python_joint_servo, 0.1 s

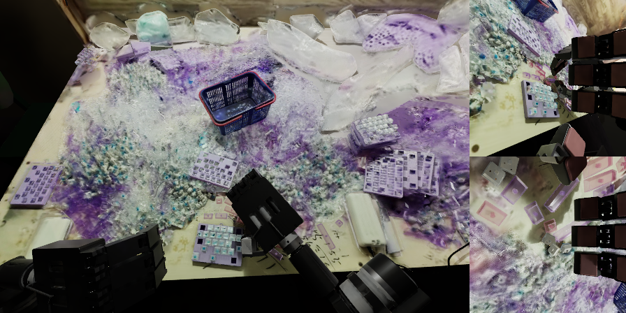R joints 98 -95 -113 -58 -28 -23 -2, 394 -59 32, 15 74 -66, 97 -23 -3, 35, tips -23 92 160, -33 126 155, -39 148 132, -36 166 105. L joints 74 75 121 43 -141 -101 -23, 238 158 150, -54 -73 -42, -64 68 -35, 31, tips -19 -100 155, -32 -131 149, -39 -149 123, -38 -168 97. Camera 215 1 619, 53 -3 -85, -3 -100 2
right.servo_j([1.704, -1.666, -1.971, -1.021, -0.487, -0.393, -0.031])
right.gripper.move(0.035)
right.move_thumb(-0.023, 0.092, 0.160)
right.move_index(-0.033, 0.126, 0.155)
right.move_middle(-0.039, 0.148, 0.132)
right.move_ring(-0.036, 0.166, 0.105)
left.servo_j([1.298, 1.307, 2.115, 0.745, -2.464, -1.755, -0.394])
left.gripper.move(0.031)
left.move_thumb(-0.019, -0.100, 0.155)
left.move_index(-0.032, -0.131, 0.149)
left.move_middle(-0.039, -0.149, 0.123)
left.move_ring(-0.038, -0.168, 0.097)

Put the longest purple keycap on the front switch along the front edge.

right.servo_j([1.719, -1.654, -1.948, -0.924, -0.444, -0.567, -0.066])
right.gripper.move(0.034)
right.move_thumb(-0.024, 0.092, 0.160)
right.move_index(-0.033, 0.127, 0.155)
right.move_ring(-0.036, 0.167, 0.106)
left.gripper.move(0.030)
left.move_thumb(-0.020, -0.100, 0.156)
left.move_middle(-0.039, -0.148, 0.123)
left.move_ring(-0.038, -0.167, 0.097)
